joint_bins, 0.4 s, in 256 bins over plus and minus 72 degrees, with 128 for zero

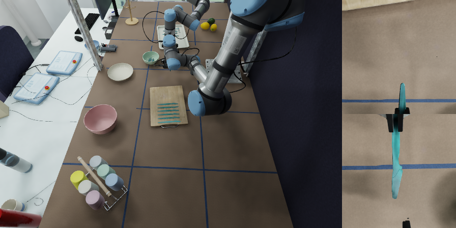R joints 30 -50 96 -95 110 -21, 423 -91 94, 0 0 -100, 100 -2 0, 0. L joints -32 -124 -92 -119 -118 -166, 412 52 89, -1 -37 -93, 100 -2 0, 9. Camera 375 1115 994, 2 -57 -82, -100 -3 0

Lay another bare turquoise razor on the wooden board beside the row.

128 128 128 128 128 128 0 128 128 128 128 128 128 0
